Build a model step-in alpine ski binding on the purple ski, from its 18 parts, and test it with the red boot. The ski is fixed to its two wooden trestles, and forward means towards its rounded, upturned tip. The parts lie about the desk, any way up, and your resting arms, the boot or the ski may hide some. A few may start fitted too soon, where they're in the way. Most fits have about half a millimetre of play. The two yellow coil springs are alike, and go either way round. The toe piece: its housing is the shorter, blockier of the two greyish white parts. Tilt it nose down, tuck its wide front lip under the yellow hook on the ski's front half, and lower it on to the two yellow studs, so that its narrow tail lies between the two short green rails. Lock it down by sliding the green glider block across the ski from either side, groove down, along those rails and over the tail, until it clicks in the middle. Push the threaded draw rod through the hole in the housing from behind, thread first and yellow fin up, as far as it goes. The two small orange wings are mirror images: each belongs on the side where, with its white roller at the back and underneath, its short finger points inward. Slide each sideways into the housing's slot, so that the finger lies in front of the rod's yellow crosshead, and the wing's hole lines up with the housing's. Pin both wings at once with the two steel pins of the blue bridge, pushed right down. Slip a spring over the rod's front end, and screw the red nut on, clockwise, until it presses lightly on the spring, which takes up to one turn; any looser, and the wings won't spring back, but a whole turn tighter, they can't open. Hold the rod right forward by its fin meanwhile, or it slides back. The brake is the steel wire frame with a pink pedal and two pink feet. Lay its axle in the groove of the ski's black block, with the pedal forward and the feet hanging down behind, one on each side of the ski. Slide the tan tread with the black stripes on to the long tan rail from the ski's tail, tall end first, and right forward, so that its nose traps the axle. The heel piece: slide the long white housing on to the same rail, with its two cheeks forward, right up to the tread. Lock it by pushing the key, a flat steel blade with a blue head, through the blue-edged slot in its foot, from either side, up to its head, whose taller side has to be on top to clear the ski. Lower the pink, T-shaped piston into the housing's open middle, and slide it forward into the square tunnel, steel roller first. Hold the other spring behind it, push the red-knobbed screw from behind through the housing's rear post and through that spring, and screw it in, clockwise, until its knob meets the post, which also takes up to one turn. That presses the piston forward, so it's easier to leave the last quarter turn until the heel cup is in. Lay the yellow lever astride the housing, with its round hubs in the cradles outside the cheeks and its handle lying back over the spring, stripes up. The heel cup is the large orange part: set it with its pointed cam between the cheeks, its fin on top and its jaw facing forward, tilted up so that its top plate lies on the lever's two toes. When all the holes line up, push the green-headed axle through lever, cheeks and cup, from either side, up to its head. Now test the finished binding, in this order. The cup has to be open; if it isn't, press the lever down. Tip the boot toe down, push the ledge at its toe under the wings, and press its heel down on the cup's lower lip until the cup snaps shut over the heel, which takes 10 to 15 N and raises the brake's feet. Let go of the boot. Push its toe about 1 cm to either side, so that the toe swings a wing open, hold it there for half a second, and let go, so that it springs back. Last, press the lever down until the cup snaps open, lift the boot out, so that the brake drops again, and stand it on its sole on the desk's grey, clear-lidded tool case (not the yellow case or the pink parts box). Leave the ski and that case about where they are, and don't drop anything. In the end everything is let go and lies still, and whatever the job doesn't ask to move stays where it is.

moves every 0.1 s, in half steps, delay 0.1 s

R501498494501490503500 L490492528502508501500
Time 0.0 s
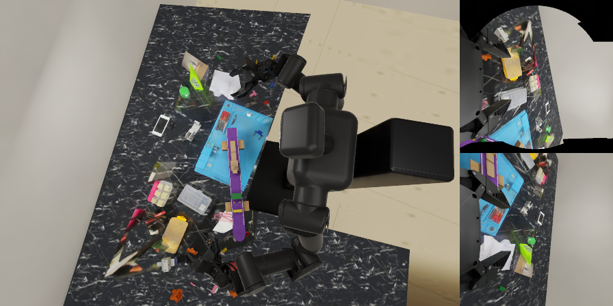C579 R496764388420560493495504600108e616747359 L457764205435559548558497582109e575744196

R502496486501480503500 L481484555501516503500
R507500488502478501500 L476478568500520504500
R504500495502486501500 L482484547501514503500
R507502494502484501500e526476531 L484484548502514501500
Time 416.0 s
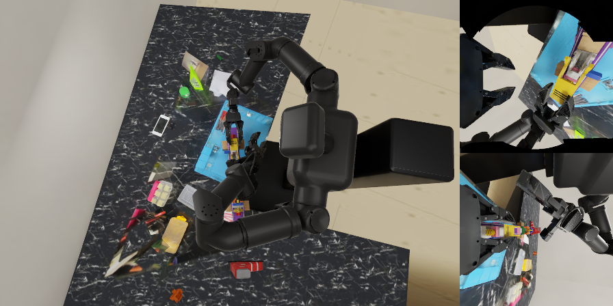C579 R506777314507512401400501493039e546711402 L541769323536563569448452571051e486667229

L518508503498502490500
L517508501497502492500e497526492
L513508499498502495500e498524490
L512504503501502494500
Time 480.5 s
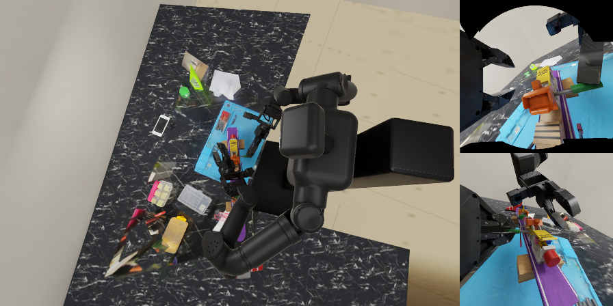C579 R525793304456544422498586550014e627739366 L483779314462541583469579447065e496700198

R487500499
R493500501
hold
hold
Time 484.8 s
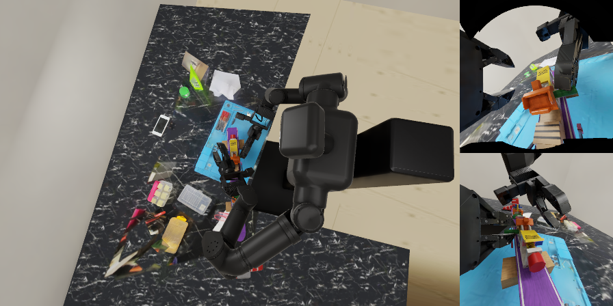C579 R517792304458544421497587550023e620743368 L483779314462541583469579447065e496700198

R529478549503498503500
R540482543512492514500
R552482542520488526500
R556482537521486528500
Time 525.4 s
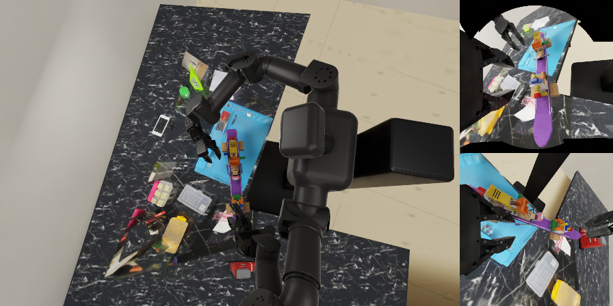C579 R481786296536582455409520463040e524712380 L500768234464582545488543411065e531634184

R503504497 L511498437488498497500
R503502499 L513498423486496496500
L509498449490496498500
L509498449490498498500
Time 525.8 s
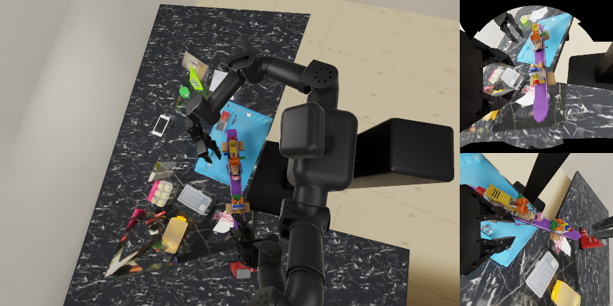C579 R482786296536582455409520463040e524712380 L503768222465586538490537407065e533629187

L512500436488498497500
L513500423484496496500e517482512
L510500450490498498500e516488504
L506498450492498499500
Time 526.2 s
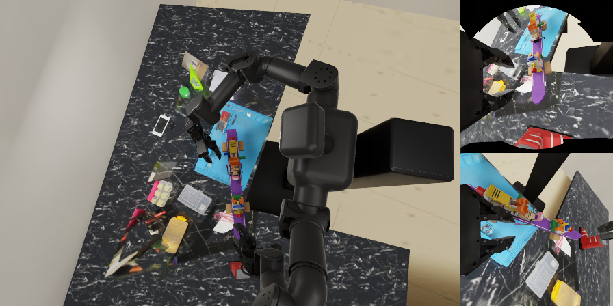C579 R482786296536582455409520463040e524712380 L506768211467589530492529405065e535626190

L512500436488496497500
L513500423484496496500
L512502451491498496500
L510502450490498498500
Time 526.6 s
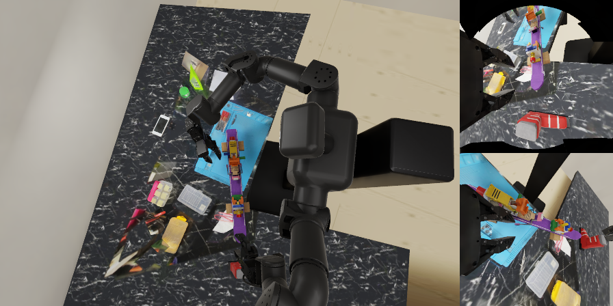C579 R482786296536582455409520463040e524712380 L508768199468592523495522403065e535625191

L516504437488498497500
L518504423484496496500
L511502448491498496500
L512504451491498496500
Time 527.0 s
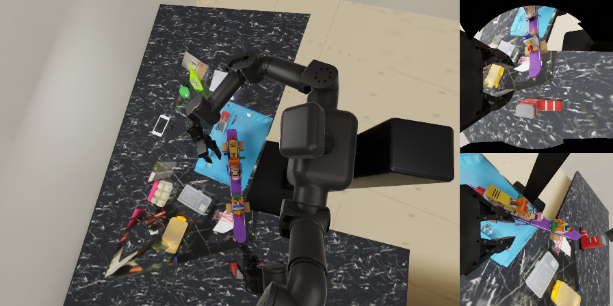C579 R482786296536582455409520463040e524712380 L510769187469594515497515401065e534625191

L516508437486498496500
L517510429486496496500
L512506451491498496500
L510506461493498497500
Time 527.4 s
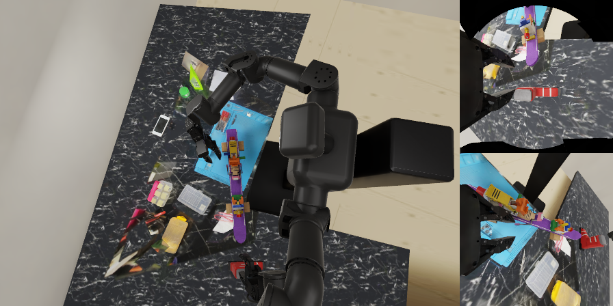C579 R482786296536582455409520463040e524712380 L513770176471596507499507400065e533626191

L510508461493498497500
L509508463493498497500
L508506471
L508504475496500498500
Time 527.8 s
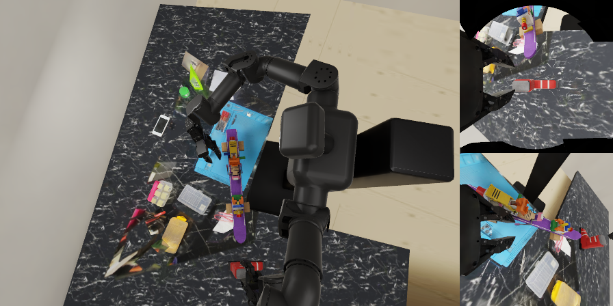C579 R482786296536582455409520463040e524712380 L514771169473596503500503400065e533628189

L507504479
L504504484496500498500
L504502486
L503502488496500498500
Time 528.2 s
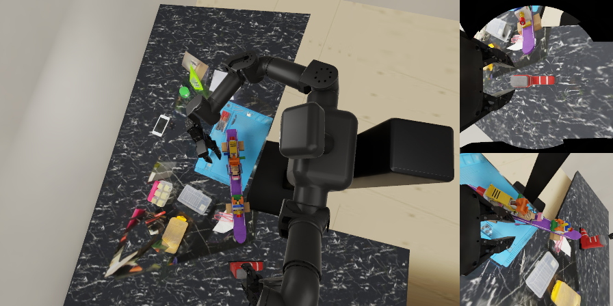C579 R482786296536582455409520463040e524712380 L515772166473596501501501400065e532628188

L503504488
L505504489e507502494
L504502491
L501500494
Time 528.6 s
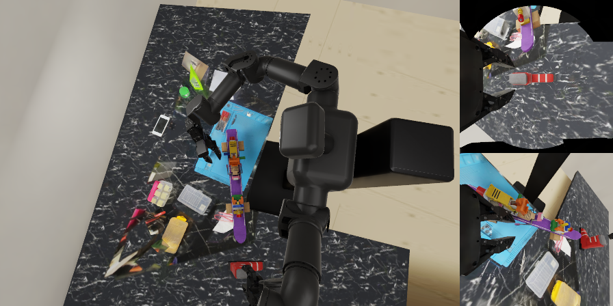C579 R482786296536582455409520463040e524712380 L515773164474597500501500400065e532629188

hold
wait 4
L494528499
L487550501
L491538505
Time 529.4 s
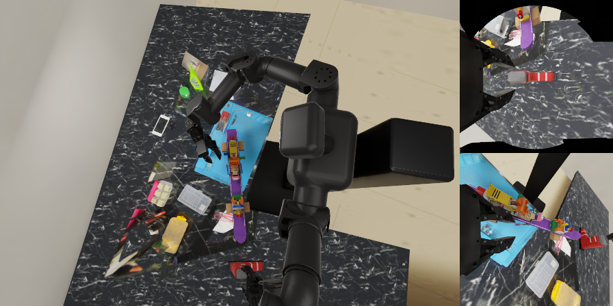C579 R482786296536582455409520463040e524712380 L514778163474596500501500400065e532632185

L493532501498500499500
L492534499
L492534503
L494526499
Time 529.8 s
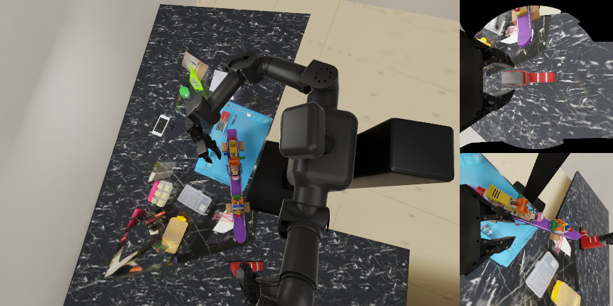C579 R482786296536582455409520463040e524712380 L513784164474597499501499400065e531638180

L496518500
L496514498
L498514499
L498512499
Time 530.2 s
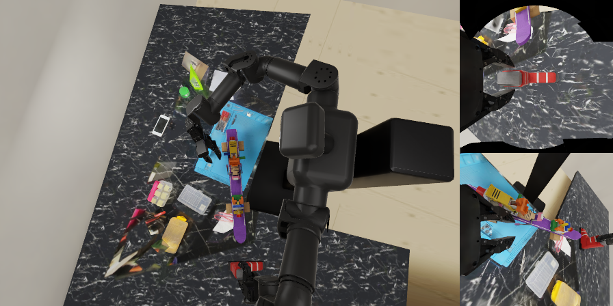C579 R482786296536582455409520463040e524712380 L512787164474597499501499400065e530641178

L498512499
L498512499
L498512499
L498510499
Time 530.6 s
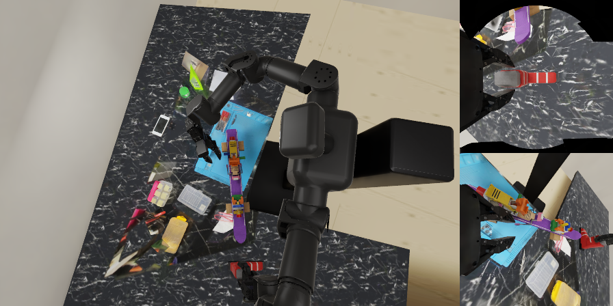C579 R482786296536582455409520463040e524712380 L511790164474597499501499400065e530643177

L498506499
hold
hold
hold
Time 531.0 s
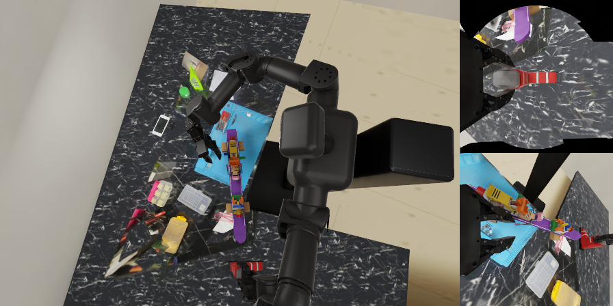C579 R482786296536582455409520463040e524712380 L511790164474597499501499400065e530644176

hold
L501500498500500500460
L501500498500500500460
L502500501500500500460
L502500501500500500460
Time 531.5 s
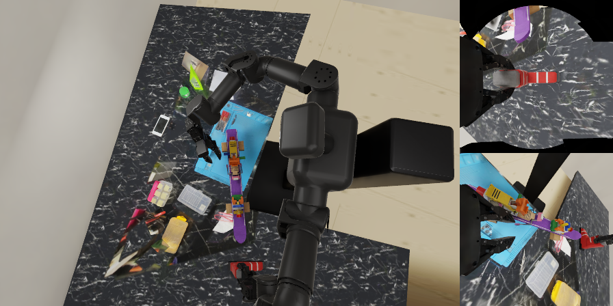C579 R482786296536582455409520463040e524712380 L511790164474597499501499400046e530644176

L502500501500500500460
L502500501500500500460
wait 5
L496464509502502501490
L494428519503504499490
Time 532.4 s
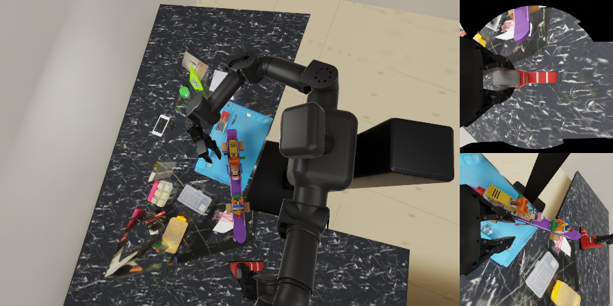C579 R482786296536582455409520463040e524712380 L511788165474597500500500400046e530641179

L479418543506510502490
L473424569511518505490
L471432583513522505490
L468434586512524507490
